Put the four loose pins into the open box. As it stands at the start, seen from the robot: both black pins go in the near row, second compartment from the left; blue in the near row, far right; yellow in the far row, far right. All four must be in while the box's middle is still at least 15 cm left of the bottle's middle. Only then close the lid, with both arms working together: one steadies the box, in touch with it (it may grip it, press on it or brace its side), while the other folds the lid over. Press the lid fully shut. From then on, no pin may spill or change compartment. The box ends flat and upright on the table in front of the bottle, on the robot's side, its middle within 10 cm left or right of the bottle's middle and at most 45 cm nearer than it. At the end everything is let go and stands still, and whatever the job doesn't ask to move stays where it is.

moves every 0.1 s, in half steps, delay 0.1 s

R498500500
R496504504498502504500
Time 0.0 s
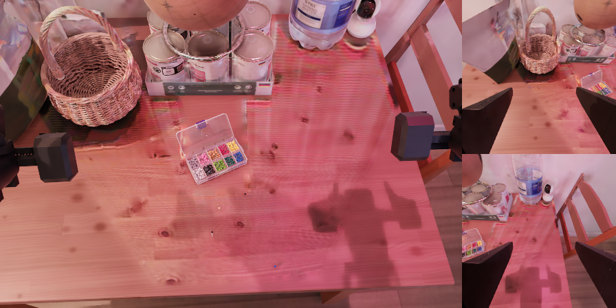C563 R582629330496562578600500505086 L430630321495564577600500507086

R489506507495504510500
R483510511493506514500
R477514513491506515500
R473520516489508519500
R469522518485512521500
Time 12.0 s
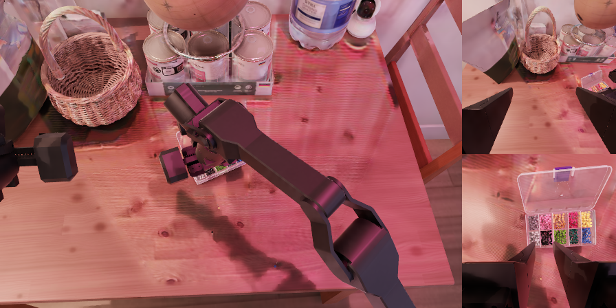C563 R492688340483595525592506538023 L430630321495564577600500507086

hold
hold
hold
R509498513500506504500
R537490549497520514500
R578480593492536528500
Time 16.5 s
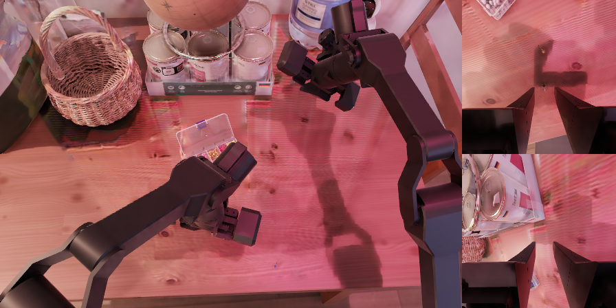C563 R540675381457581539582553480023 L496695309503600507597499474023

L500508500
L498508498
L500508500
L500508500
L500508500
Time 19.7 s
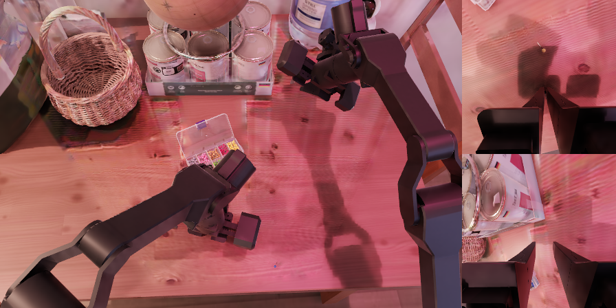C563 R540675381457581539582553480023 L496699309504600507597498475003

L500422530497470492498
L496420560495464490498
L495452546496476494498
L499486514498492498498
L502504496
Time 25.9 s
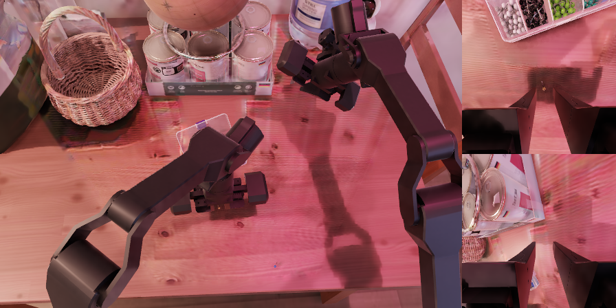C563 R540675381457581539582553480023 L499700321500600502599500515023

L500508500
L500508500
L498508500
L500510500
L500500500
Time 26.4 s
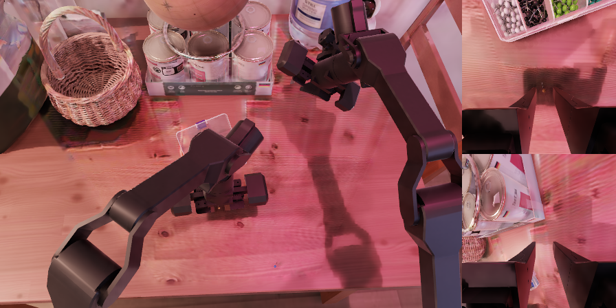C563 R540675381457581539582553480023 L499701321500600502599499515023

L500500500
hold
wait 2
L500500500
L500498500
L500500500500500500477
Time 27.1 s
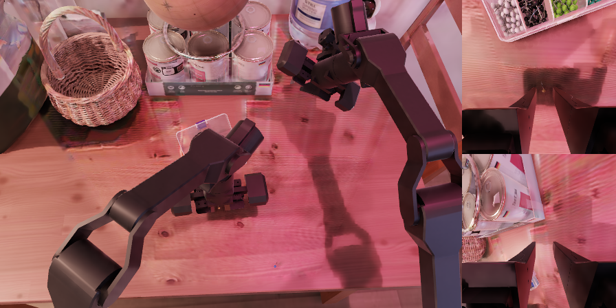C563 R540675381457581539582553480023 L499701321500600502599500515023

L500502500500500500477
L500502498500500500491
hold
hold
hold
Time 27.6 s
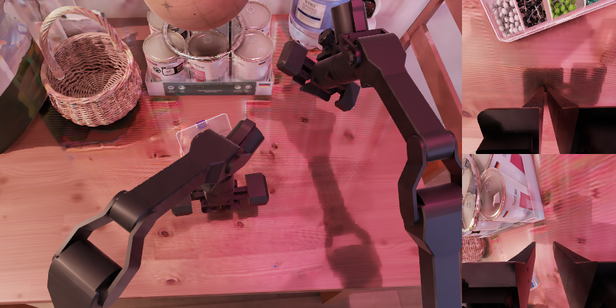C563 R540675381457581539582553480023 L500701321500600502599499515003

L498470500508502497498
L500440500518502495498
L506420534529502492498
L514418567537502488498
L509452549525502492498
L503484516508502499498
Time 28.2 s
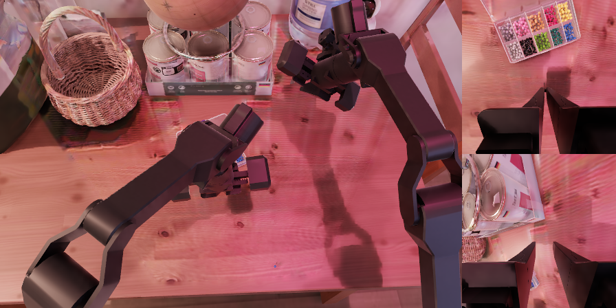C563 R540675381457581539582553480023 L501686330507597524599490512003

hold
hold
hold
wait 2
L507502516504500498498
L518510557510500495498
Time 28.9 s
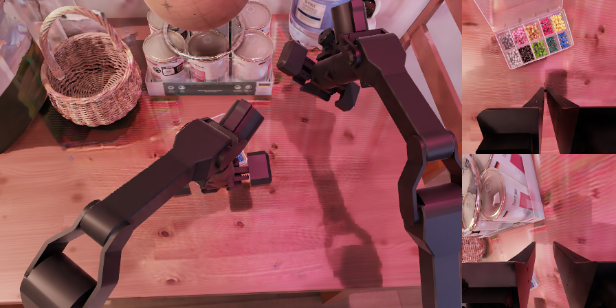C563 R540675381457581539582553480023 L502686330507597523599490511003

L527520602520500493498
L526528622524502494498
L520530614524502494498
L513520577516500495498
L504510534506500498498
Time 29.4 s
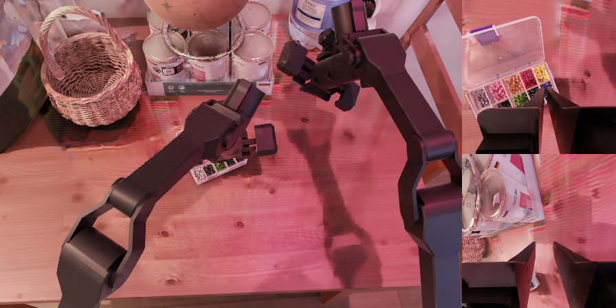C563 R540675381457581539582553480023 L507693355512591540598483508003

L502502506
hold
hold
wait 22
L502498500502500500514
L500498500500500500509
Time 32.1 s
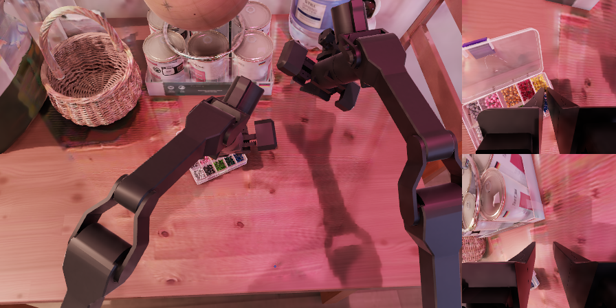C563 R540675381457581539582553480023 L507693355512591540598483508003

L498500500500500500508
L500498500500500500494
L500476500500500500519
L502450500500500500511
L502462502500500500507
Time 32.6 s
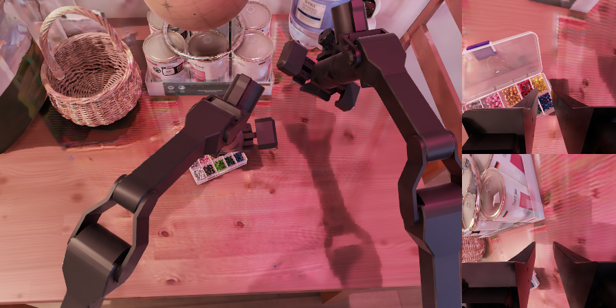C563 R540675381457581539582553480023 L507689356512591540598483508027

L500486500
hold
hold
hold
hold
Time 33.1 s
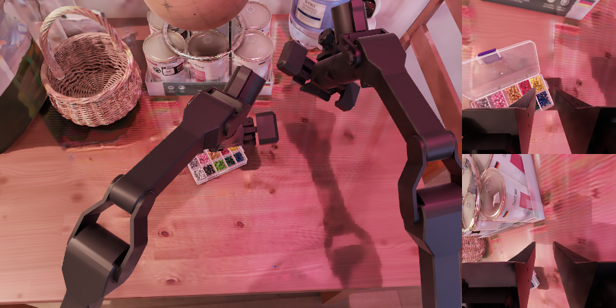C563 R540675381457581539582553480023 L507687356512591540598483508024

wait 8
L520508473496506502500
L561524402484520507500
L601542312467538514500
L603552248456550521500
L574546232456550525500
L536534266466542526500
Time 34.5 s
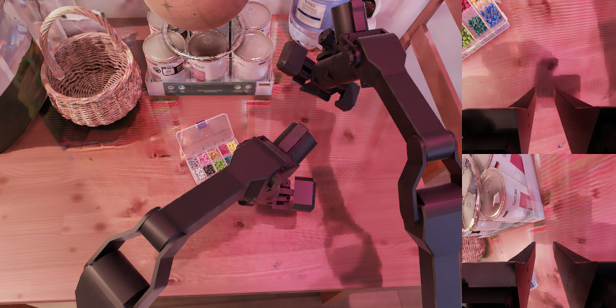C563 R540675381457581539582553480023 L527696310508599511598495479024

L510518346479528519500
L498508436491512507500
L499500490
hold
hold
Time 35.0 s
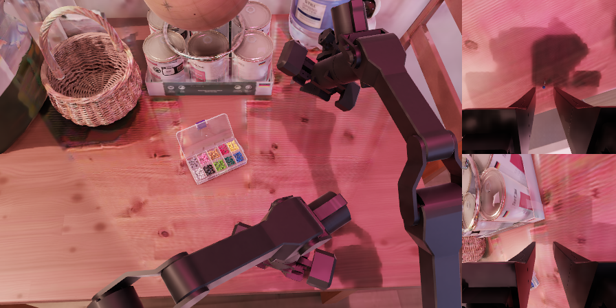C563 R540675381457581539582553480023 L528698291501600501595500468024

hold
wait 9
R500500500500500500477 L500502500
R498500500500500500477 L498508500
R500500500500502500490 L498508498
L500506498
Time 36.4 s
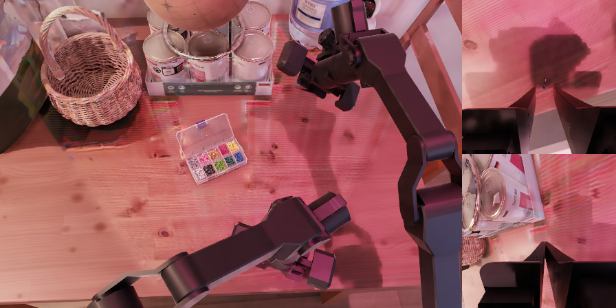C563 R540675381457581539582553480000 L528699291501600501595500468024

L500506498
L500510500
L500510500
L500506500
L500506498
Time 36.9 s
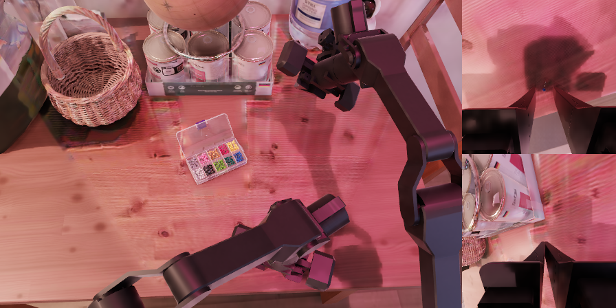C563 R540675381457581539582553480000 L528700291501600501595500468024

L500508500
L500510500
L500510500
R500500500 L500500500
R500500500 L500500500
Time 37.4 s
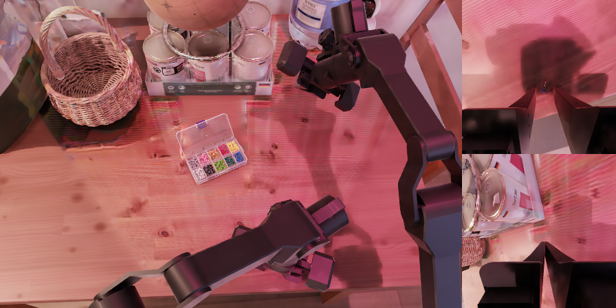C563 R540675381457581539582553480000 L528701291501600501595499468024

hold
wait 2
L500500500
L500498500
L500500500500500500477
L500500500500500498477
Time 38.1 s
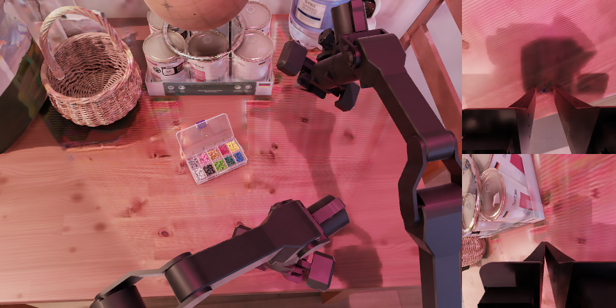C563 R540675381457581539582553480000 L528701291501600501595499468010

L498500500500500500490
hold
hold
hold
L500470500506492496498
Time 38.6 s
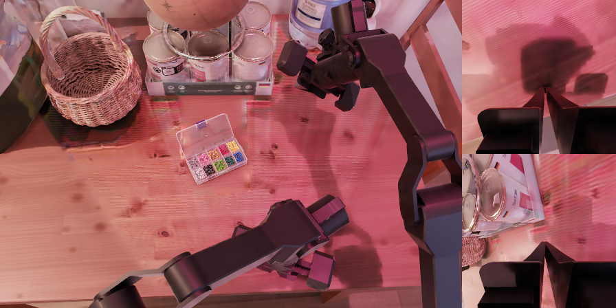C563 R540675381457581539582553480000 L528701291501600502595499468003

L500438500510484495498
L492422530517476491498
L482422561521472489498
L485454547513482493498
L495484516504494496498
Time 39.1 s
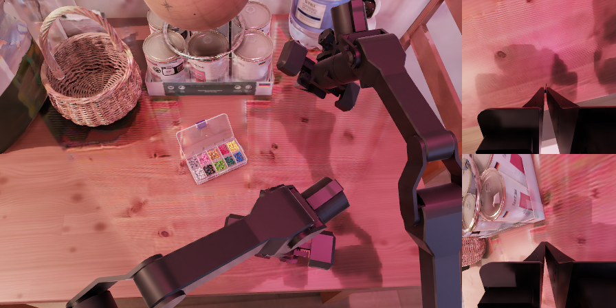C563 R540675381457581539582553480000 L526685300506599516599496485003

hold
hold
hold
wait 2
L500500530502494498498
L489506605511484493498
